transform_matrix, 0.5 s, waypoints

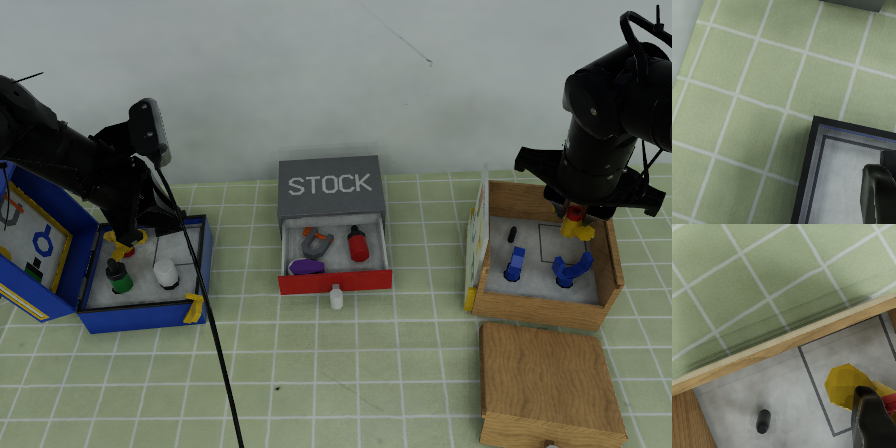R 466 -220 103, 27 -19 -94, -54 -84 1, 19. L 489 255 91, 22 -46 -86, -95 -30 -8, 10. Camera 24 42 581, 67 2 -74, -1 -100 -4
right matrix: 0.793 -0.545 0.272 0.466 -0.511 -0.839 -0.189 -0.220 0.331 0.011 -0.944 0.103; gripper: 0.019
left matrix: 0.219 -0.951 0.220 0.489 -0.834 -0.299 -0.464 0.255 0.507 -0.082 -0.858 0.091; gripper: 0.010

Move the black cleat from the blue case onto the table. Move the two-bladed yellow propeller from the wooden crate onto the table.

right matrix: 0.791 -0.542 0.284 0.469 -0.511 -0.841 -0.180 -0.218 0.336 -0.002 -0.942 0.112; gripper: 0.015
left matrix: 0.219 -0.953 0.210 0.488 -0.836 -0.294 -0.464 0.255 0.504 -0.074 -0.861 0.095; gripper: 0.005
